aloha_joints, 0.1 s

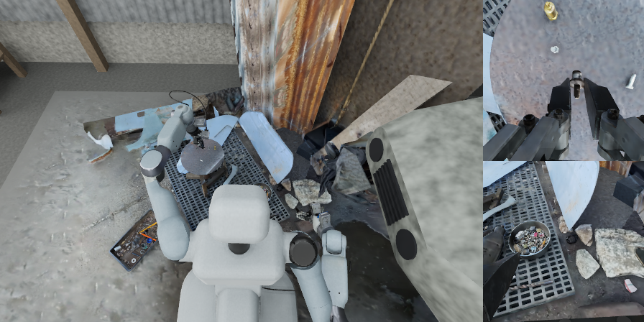R joints -121 69 71 135 27 -29 -30, 300 -338 358, 78 20 -58, 25 -97 0, 101. L joints -24 -62 66 -39 -16 6 80, 660 232 357, 1 -20 -98, -100 6 -2, 13. Camera -199 -7 1617, 52 0 -86, 1 -100 0
[-0.423, -1.089, 1.149, -0.681, -0.286, 0.112, 1.403, 0.13, -2.111, 1.209, 1.231, 2.355, 0.475, -0.500, -0.522, 1.00]

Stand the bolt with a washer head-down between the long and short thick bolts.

[-0.451, -1.151, 1.205, -0.657, -0.210, 0.042, 1.423, 0.06, -2.111, 1.209, 1.231, 2.355, 0.475, -0.500, -0.522, 1.00]
